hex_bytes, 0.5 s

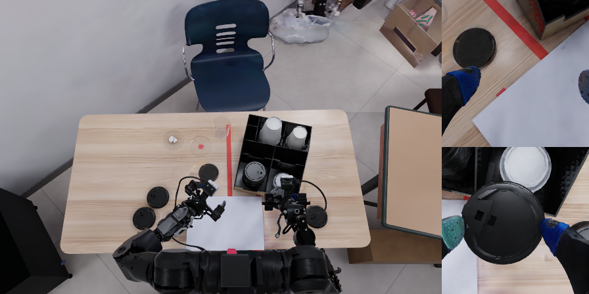R 224 1177 288, -1 87 49, 100 1 1, 75. L -26 1185 301, 49 69 54, 73 1 -68, 93. Camera 1293, 0 92 38, 100 0 0

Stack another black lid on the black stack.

A5069B7D98A78196D359156871A60A7AA804850000
